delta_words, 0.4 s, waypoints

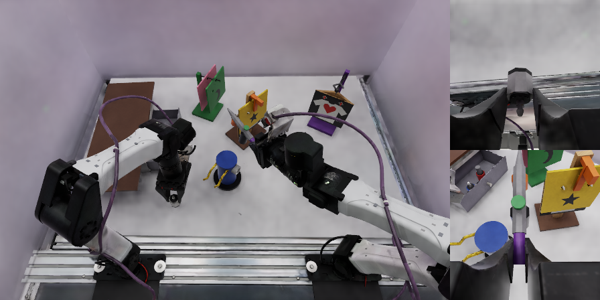R 65 604 414, -54 24 81, 83 -1 56, 13. L -171 742 316, -1 100 -8, 99 0 -12, 31. Camera 827, -2 84 54, 100 3 0

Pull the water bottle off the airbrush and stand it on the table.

R up 1 away 2 tipaway 0 close 13 L left 5 down 40 near 11 tipnear 1 cw 4 close 31
